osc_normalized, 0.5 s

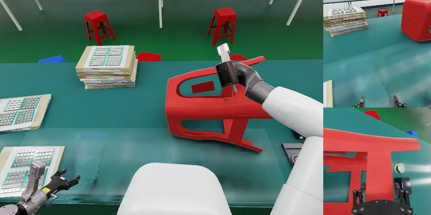R 639 -308 347, 59 -46 -66, -7 -84 53, 70. L 261 444 144, 77 -28 -57, -35 -94 -1, 71. Camera -2 8 941, 63 4 -78, 3 -100 -3

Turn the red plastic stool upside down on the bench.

[0.029, -0.016, -0.058, 0.226, -0.020, 0.004, -1.00, 0.000, 0.000, 0.000, 0.000, 0.000, 0.000, -1.00]
